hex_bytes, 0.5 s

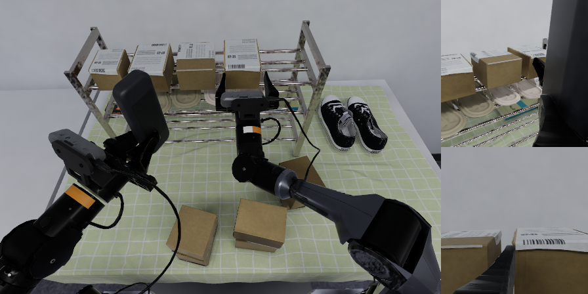R 48 367 461, -2 -31 95, 100 1 2, 93. L -143 329 262, 51 0 86, 86 -1 -51, 24. Camera 749, -3 82 58, 100 3 0

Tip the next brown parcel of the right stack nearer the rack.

6C99B977CACD4F582D004800800800800800800FFF
